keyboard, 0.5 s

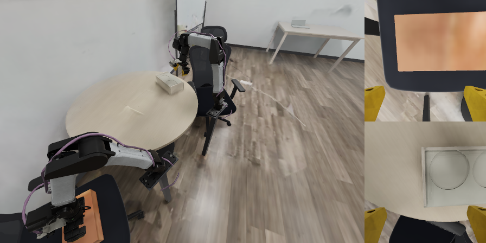R -15 473 968, -25 97 -7, -62 -10 78, 93. L -460 738 56, -26 95 -18, -53 2 85, 93. Camera 660, 1 74 68, 100 -2 0

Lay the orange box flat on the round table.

L> a9 f15 w14 j1
